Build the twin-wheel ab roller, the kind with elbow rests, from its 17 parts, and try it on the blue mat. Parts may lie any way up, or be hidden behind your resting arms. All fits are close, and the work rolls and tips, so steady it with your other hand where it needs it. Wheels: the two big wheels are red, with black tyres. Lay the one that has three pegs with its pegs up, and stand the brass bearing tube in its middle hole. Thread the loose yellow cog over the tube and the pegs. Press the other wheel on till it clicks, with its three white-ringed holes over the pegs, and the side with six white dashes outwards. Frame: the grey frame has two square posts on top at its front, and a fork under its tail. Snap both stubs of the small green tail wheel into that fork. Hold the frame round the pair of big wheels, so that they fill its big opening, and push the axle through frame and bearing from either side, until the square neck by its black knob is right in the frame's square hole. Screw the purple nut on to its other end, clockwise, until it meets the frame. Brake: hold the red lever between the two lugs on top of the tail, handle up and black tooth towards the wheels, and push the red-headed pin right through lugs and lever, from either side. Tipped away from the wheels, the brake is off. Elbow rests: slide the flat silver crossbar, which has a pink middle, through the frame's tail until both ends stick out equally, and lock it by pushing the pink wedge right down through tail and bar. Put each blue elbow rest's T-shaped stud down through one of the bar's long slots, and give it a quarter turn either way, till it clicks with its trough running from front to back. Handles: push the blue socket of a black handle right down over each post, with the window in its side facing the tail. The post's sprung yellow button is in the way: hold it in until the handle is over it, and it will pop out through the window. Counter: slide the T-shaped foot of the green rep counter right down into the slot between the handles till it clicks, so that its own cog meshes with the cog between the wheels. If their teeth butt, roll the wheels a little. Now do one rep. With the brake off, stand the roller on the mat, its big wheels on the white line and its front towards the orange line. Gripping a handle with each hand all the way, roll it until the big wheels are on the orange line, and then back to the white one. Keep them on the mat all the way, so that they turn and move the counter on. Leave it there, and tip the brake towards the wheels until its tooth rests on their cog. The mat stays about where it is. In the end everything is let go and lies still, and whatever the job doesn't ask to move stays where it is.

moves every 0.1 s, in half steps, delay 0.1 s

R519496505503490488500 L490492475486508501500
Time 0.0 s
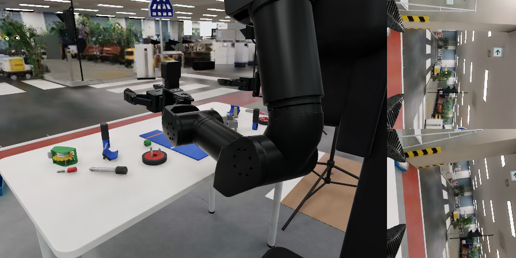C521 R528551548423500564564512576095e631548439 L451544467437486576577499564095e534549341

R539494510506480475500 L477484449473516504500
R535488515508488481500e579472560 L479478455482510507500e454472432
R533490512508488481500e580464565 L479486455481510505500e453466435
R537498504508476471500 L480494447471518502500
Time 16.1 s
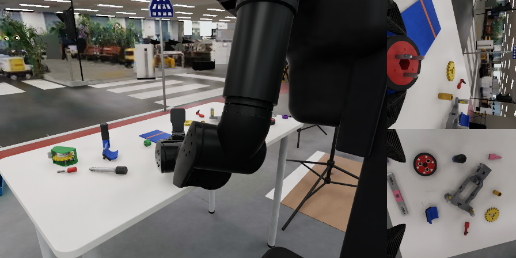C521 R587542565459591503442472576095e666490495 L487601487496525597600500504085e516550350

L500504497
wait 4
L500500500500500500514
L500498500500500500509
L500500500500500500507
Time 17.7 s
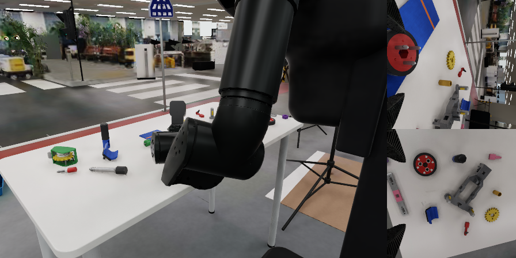C521 R587542565459591503442472576095e666490495 L492595482507530595600498493091e512547343

L525468564496518501460
L524472565494516502460
L525480567491516505475
L523478564492516503485
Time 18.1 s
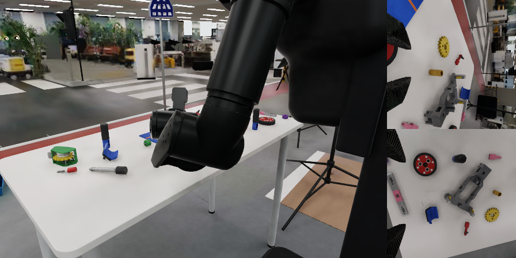C521 R587542565459591503442472576095e666490495 L498590495519535592598498481043e506547353

L522482567492516503494
L521490565489516506500
L521488562492514506500
L511490540495508504500
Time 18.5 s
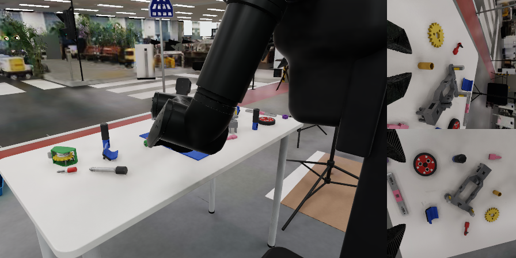C521 R587542565459591503442472576095e666490495 L503588507527542587596499470034e501546367

L511500530495506504500e479486537
L511508527494506505500e479484537
L510508528495508504500
L509506524497506502500
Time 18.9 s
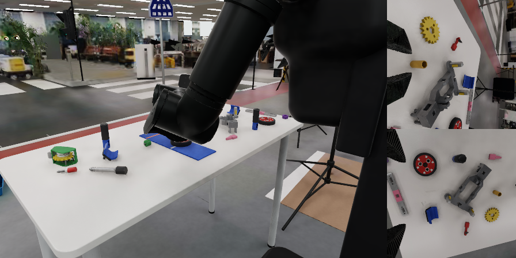C521 R587542565459591503442472576095e666490495 L505588513530546584594500466033e498544375

L505504519497504502500
L508502517
L505502516497502502500
L507504515497504502500e482484519
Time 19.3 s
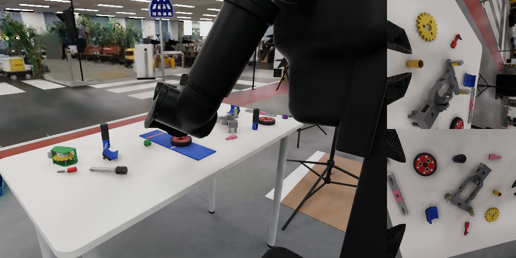C521 R587542565459591503442472576095e666490495 L506589517532548582593500464033e497543380

L505502516e479482522
L499504508497502502500
L500502503
hold
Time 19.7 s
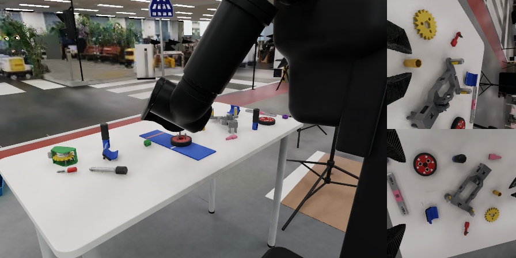C521 R587542565459591503442472576095e666490495 L507590519533549581593500462033e495541383

hold
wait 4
L506510513
L510516523500502500500
L512516524
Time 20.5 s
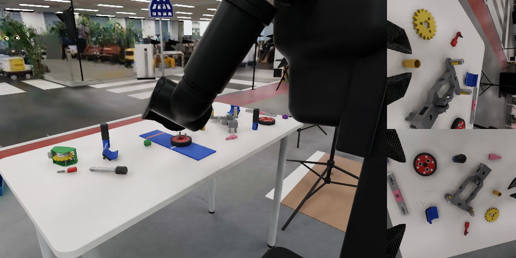C521 R587542565459591503442472576095e666490495 L508591520533550580592500462033e495540385

L502510516
L503508513e490488516
L503508513e487486516
L502510512
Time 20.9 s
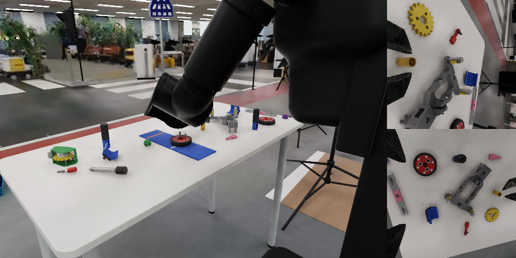C521 R587542565459591503442472576095e666490495 L510593524534549580592499461033e496539389

L502508512
L506506513
L503506513
L502506509e492490512
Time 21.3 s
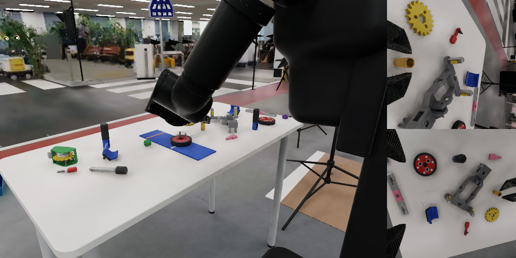C521 R587542565459591503442472576095e666490495 L511595526534550580592500461033e496538392

L500502503501502502466e488490507
L494502499500502503466
L494502499498500501475
L497502500500500500481
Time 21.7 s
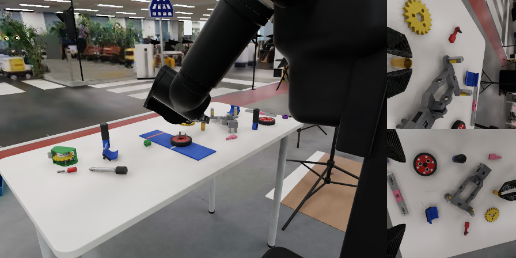C521 R587542565459591503442472576095e666490495 L511595527534549580592500460019e495536393

L499502498500500500481
L499502498500500500481
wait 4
L498460494
L495418491
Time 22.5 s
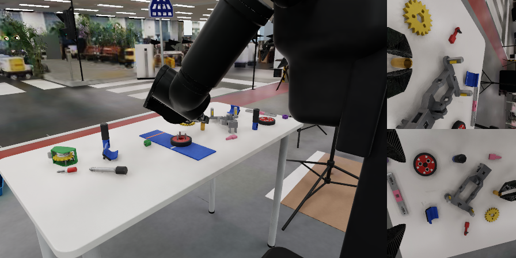C521 R587542565459591503442472576095e666490495 L511594527534550579592500460019e494536392

L479402471503502500490
L465412446506504501490
L456446432
L467464437503504500490
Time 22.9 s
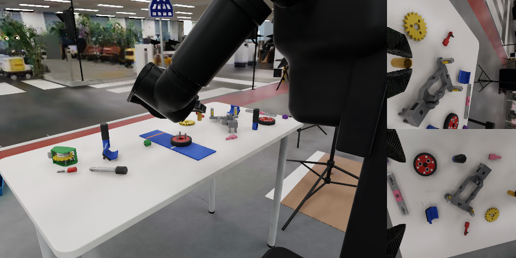C521 R587542565459591503442472576095e666490495 L506580518535550579591500459019e486534383

L473474440
L468478441
L467480439500502500490
L469484438
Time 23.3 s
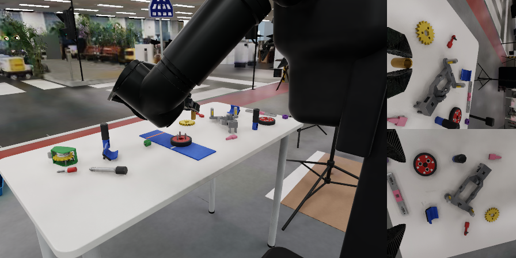C521 R587542565459591503442472576095e666490495 L500576505537550579591500458019e481533370

L464486439503502500490
L467492437502504499490
L466496438
L470510447
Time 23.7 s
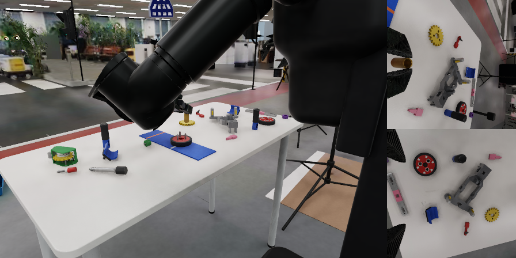C521 R587542565459591503442472576095e666490495 L493574492539550578590500456019e477529358

L477524455503502500490
L482530461
L481526469500502500490
L489522486
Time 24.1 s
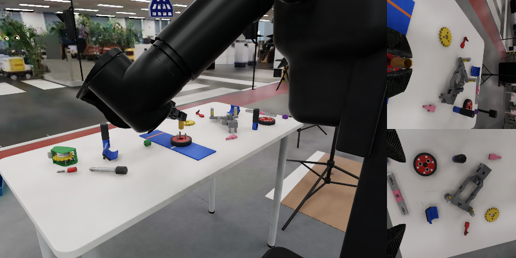C521 R587542565459591503442472576095e666490495 L488579483540549577589500454019e477528351

L495522497
L503520500
L504516502
L502514503
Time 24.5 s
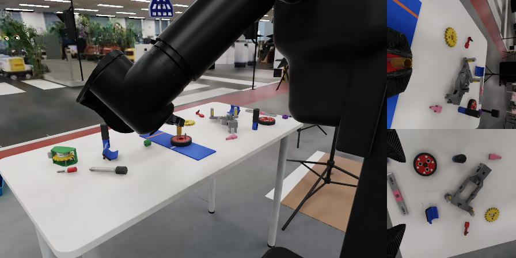C521 R587542565459591503442472576095e666490495 L487583482540549577589500454019e478528350

L504514502
L504514502
L504512502
L502506503
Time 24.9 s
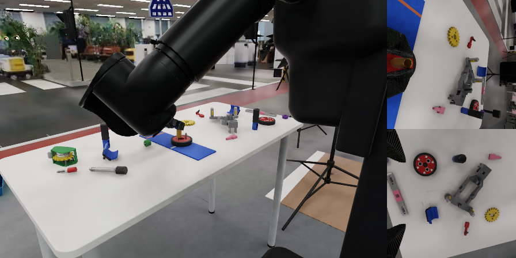C521 R587542565459591503442472576095e666490495 L487586482540549577589500454019e479529351

L504500502
L502496503
L502496503
L502496503
L502496503
L502496503
L502496503
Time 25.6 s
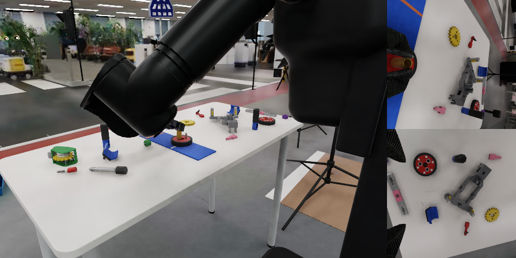C521 R587542565459591503442472576095e666490495 L487587482540549577589500454019e479530351

hold
hold
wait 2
L504500505497500500490
L506500511
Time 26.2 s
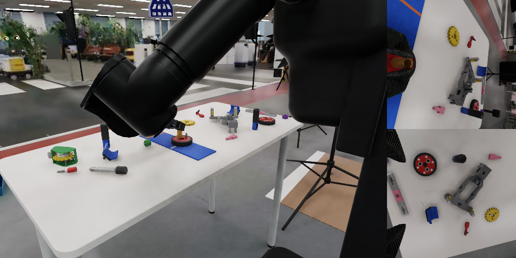C521 R587542565459591503442472576095e666490495 L487587482540549577589500454019e479530351

L507496515497500502490
L506498513
L508496514497502502490
L505500509
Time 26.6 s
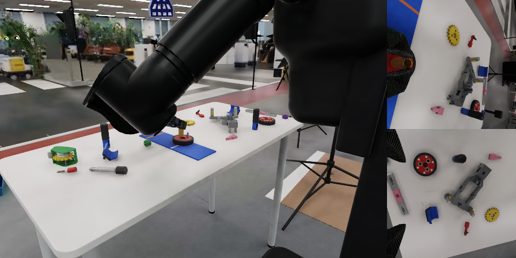C521 R587542565459591503442472576095e666490495 L489587485540552576589500454019e479530353

L502498506
hold
hold
hold
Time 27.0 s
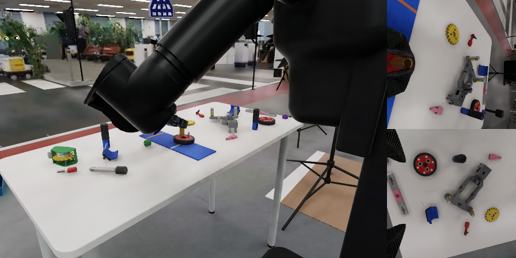C521 R587542565459591503442472576095e666490495 L489586486540552575588500453019e478530355

L501504504
L505504509
L507502512
L507502512
L505502509
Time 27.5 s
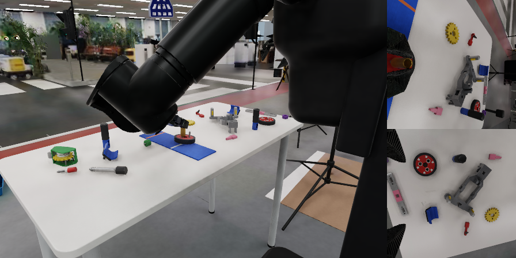C521 R587542565459591503442472576095e666490495 L491587487540552575588500453019e479531356

L502502506
hold
hold
hold
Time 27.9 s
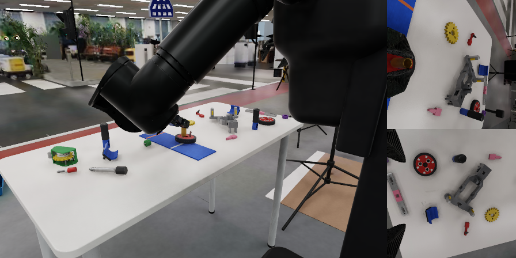C521 R587542565459591503442472576095e666490495 L491587488540552575588500453019e479531358

hold
L504500505497502502490
L507498509494504505490
L511492514494508505490
L511492514495508504490
L508494514494506505490
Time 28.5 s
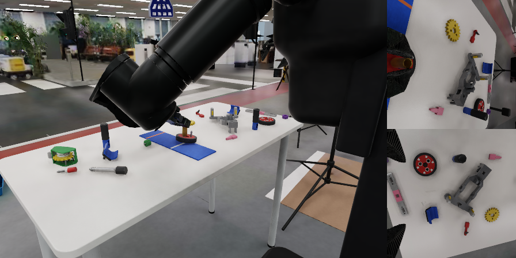C521 R587542565459591503442472576095e666490495 L492587490541556572587500450019e478530361

L509498511494506505490
L506494508
L504496502
hold
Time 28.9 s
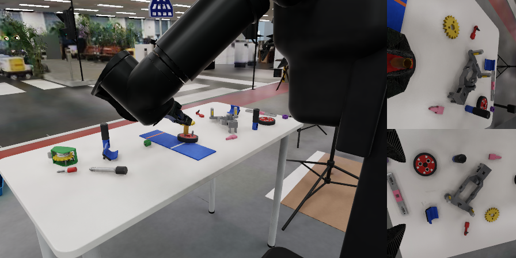C521 R587542565459591503442472576095e666490495 L494586492542560569585501448019e477529364

hold
hold
L490500485503500498490
L482500471505500496490
L469504455505500493490
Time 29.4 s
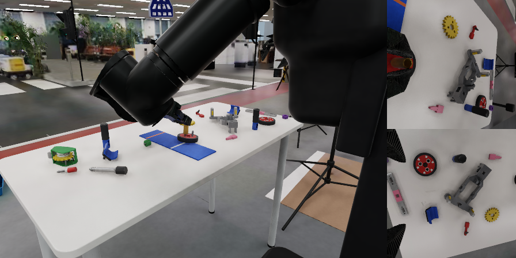C521 R587542565459591503442472576095e666490495 L493586490542558569585501447019e477529362

L466502448507500492490
L460504443507498492490
L465504446507498492490
L476504463503498495490
